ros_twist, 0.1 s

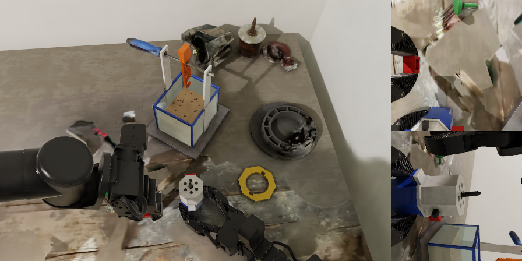R 386 106 34, 54 82 -18, 83 -55 0, 53. L 327 201 61, 2 -1 -100, 20 -98 1, 26. Camera 150 59 777, 50 8 -86, 15 -99 0

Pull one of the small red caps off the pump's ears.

right_twist: {linear: {x: 0.000, y: 0.000, z: 0.000}, angular: {x: 0.00, y: 0.00, z: 0.00}}
right_gripper: {position: 0.012}
left_twist: {linear: {x: 0.052, y: -0.001, z: -0.096}, angular: {x: 0.00, y: 0.00, z: -0.03}}
left_gripper: {position: 0.000}
